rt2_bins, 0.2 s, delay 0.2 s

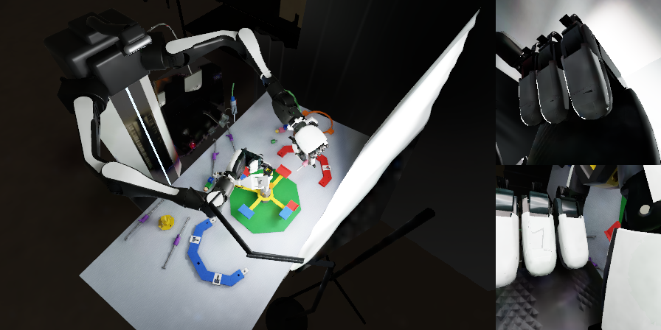R 524 112 234, 53 55 -65, 72 -70 -1, 31, tips 39 96 68, 40 40 73, 23 74 8, 39 72 -5, 53 72 -17. L 585 280 170, 15 -46 -87, 96 -15 25, 15, tips 31 -92 69, 31 -50 72, 20 -74 9, 32 -73 -5, 47 -73 -20. Camera 792 -290 1024, -36 40 -84, 74 67 0

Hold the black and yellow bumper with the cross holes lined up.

0 128 128 128 128 128 128 255 128 128 128 128 128 128 128 128 128 128 128 128 128 128 128 124 117 136 140 149 115 255 128 129 128 128 128 128 128 128 128 128 128 128 128 128 128
